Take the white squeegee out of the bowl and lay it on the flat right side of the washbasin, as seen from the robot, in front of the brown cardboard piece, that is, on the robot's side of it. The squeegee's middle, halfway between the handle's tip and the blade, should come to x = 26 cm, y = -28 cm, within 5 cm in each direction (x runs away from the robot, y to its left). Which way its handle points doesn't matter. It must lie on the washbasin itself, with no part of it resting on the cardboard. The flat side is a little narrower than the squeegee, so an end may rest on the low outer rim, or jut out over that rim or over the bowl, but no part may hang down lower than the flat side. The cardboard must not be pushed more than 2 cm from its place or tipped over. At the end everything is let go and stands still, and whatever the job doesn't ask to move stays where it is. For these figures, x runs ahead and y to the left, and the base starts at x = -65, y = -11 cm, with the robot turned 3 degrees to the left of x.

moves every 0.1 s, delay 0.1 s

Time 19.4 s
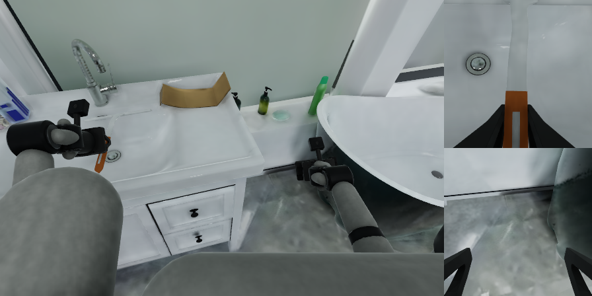C546 R584662381510569572598483502089e575605266 L413618367503571570599486509021e436596259

L537497510502501499490
L550497513502502499490
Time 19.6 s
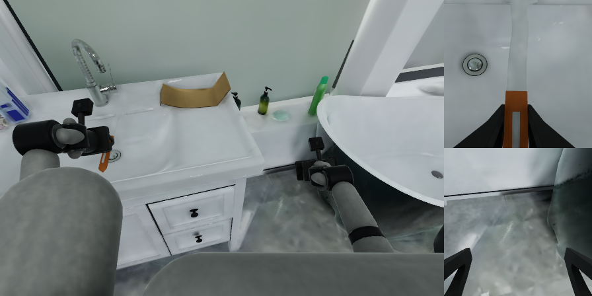C546 R584662381510569572598483502089e575605266 L418617367503571571599486510021e439598260

L560496516502503499490
L559495517503502500490
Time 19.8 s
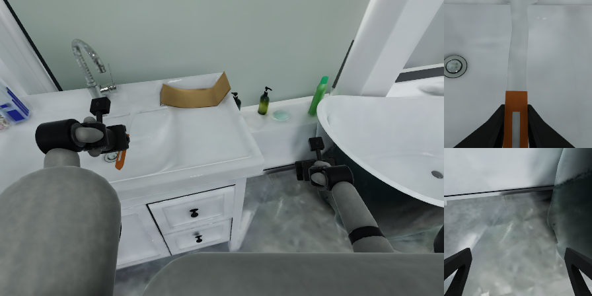C546 R584662381510569572598483502089e575605266 L429617370505570571599485507021e444601262

L562494518503501500490
L562495518503501499490
